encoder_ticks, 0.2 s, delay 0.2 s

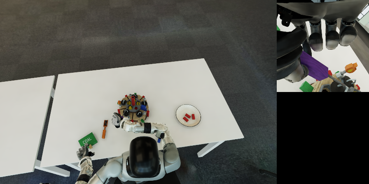R joints -69 -3 65 3 -63 6 56, 283 140 159, 42 -19 -89, -39 -92 1, 16, tips -11 -82 133, -12 -111 133, 2 -82 86, 16 -84 82, 28 -86 76. L joints 75 59 23 -35 -4 22 15, 129 331 73, 37 -35 -86, 76 65 6, 53, tips 12 64 139, 10 131 135, 17 82 84, 30 83 78, 44 87 71. Camera -136 10 1121, 56 0 -83, -2 -100 -2
1261,2011,2788,2080,1332,2114,2680,16,-11,-82,133,-12,-111,133,2,-82,86,16,-84,82,28,-86,76,2902,2723,2313,1646,2006,2304,2216,53,12,64,139,10,131,135,17,82,84,30,83,78,44,87,71

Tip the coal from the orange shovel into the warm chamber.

1261,2011,2788,2080,1332,2113,2680,0,-11,-82,133,-12,-111,133,2,-82,86,16,-84,82,28,-86,76,2578,2627,2095,1466,1930,2798,2396,42,13,68,138,11,127,135,17,82,84,30,83,78,44,87,71
